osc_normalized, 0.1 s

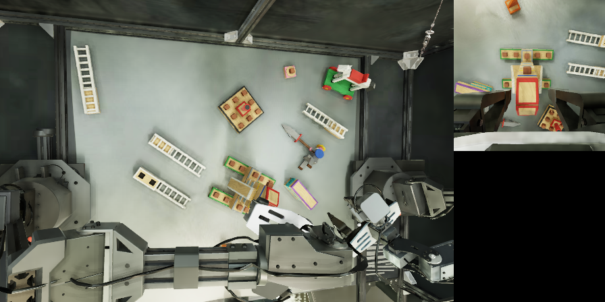R -19 -237 143, 28 16 -95, -63 78 -5, 53. L 3 -14 207, 1 3 -100, 44 90 3, 49. Camera 144 198 711, -3 -24 -97, 1 -97 24

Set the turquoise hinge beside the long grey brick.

[-0.008, 0.029, -0.077, 0.068, -0.029, 0.026, -0.98, -0.073, 0.078, 0.080, -0.009, 0.003, 0.041, -0.84]
